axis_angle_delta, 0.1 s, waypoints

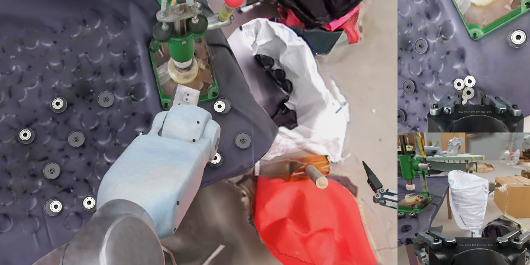R 412 -210 110, 95 14 -29, 15 -99 0, 103. L 552 198 18, 17 22 -96, -51 -81 -28, 28. Camera 291 183 1215, 22 -7 -97, -31 -95 0

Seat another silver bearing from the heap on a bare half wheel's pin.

left position: 0.1 0.3 -0.2; rotation: -0.89 0.28 0.35 0.7
